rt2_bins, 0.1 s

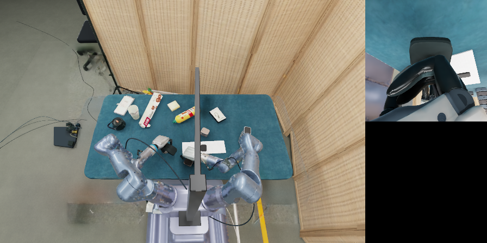R 275 2 34, -36 18 -91, 43 90 1, 70, tips -27 87 121, -39 145 132, -35 80 77, -48 80 63, -63 77 56. L 339 141 80, -26 -53 -81, 90 -43 0, 46, tips 13 96 110, 33 138 133, 34 76 83, 44 79 65, 61 78 58. Camera -173 17 1266, 52 3 -85, 4 -100 -1

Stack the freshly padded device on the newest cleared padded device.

0 127 128 125 128 128 129 87 128 128 128 128 128 128 128 128 128 128 128 128 128 128 128 128 128 128 128 128 128 182 128 128 127 128 128 128 128 128 128 128 128 128 128 128 128
